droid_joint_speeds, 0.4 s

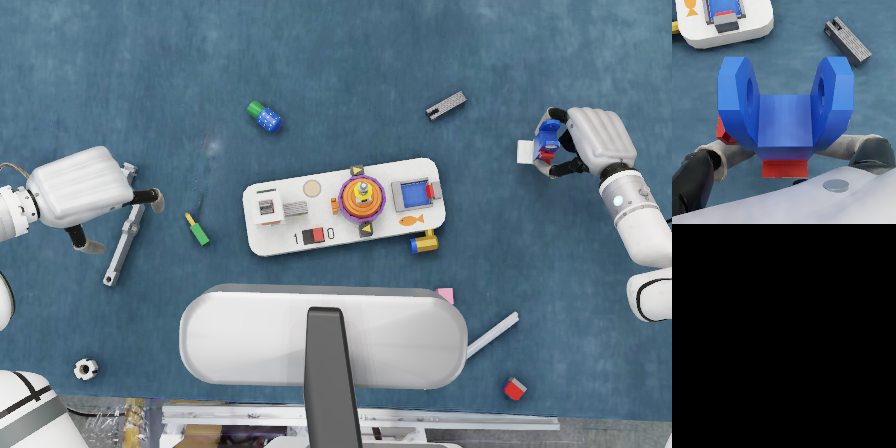R joints 59 -80 -23 -73 -45 53 24, 479 -267 82, 5 64 -77, 100 -7 1, 35, tips -2 91 128, -16 122 152, -14 79 81, -30 80 71, -46 83 61. L joints -64 -70 72 -56 85 107 -41, 331 315 222, -40 -31 -86, 61 -79 1, 77, tips 3 73 140, 17 144 150, 18 80 82, 34 81 71, 54 79 71. Camera 199 41 1120, 15 0 -99, 1 -100 0

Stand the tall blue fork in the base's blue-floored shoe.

[0.30, -0.04, 0.05, -0.52, 0.45, 0.22, -0.67, 1.00, 0.000, 0.000, 0.000, 0.000, 0.000, 0.000, 0.000, 0.000, 0.000, 0.000, 0.000, 0.000, 0.000, 0.000, 0.000, 0.00, 0.00, 0.00, 0.00, 0.00, 0.00, 0.00, 0.14, 0.000, 0.000, 0.000, 0.000, 0.000, 0.000, 0.000, 0.000, 0.000, 0.000, 0.000, 0.000, 0.000, 0.000, 0.000]
